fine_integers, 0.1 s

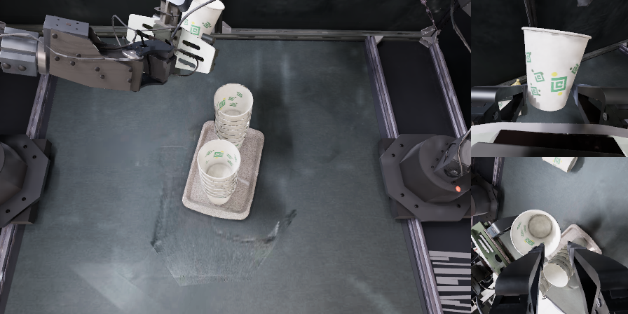R 262 -18 315, -10 55 -83, 40 -74 -54, 25. L 211 47 230, 80 -32 -52, -40 -92 -5, 55. Camera -244 0 711, 40 -5 -92, -2 -100 5
26240,-1836,31527,-24890,-5586,-302,2457,21064,4710,23025,25446,-5685,14536,5502

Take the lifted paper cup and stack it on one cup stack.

26240,-1836,31526,-24897,-5603,-289,2550,20579,3838,23935,25025,-5875,14688,4482
